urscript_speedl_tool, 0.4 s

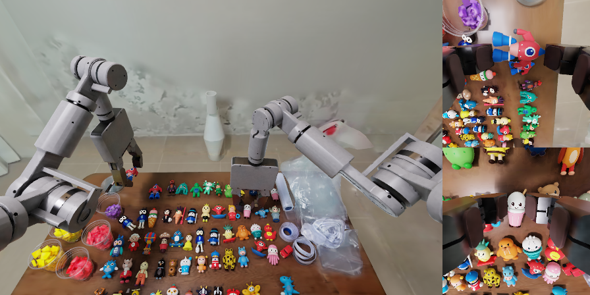R 104 784 471, -1 100 -1, 99 1 -11, 33. L -364 671 554, 0 100 0, 14 0 99, 66. Base. Camera 801, 0 68 73, 100 1 0

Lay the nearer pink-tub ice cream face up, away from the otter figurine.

speedl(in_tool([0.046, 0.003, 0.002, -0.02, 0.01, -0.72]), a=5) # right
rq_move(173) # right
speedl(in_tool([0.000, 0.000, 0.000, 0.00, 0.00, 0.00]), a=5) # left
rq_move(104) # left
set_base([0.000, 0.000, 0.000])
